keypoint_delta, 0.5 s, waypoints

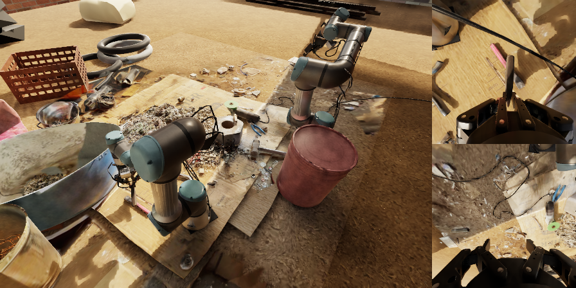R 614 611 1533, -25 88 40, -83 1 -56, 88. L -431 967 732, 2 100 -7, -94 0 -34, 17. Camera 1042, 0 68 73, 100 0 0

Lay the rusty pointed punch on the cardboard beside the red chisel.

L455508399539499498490498506
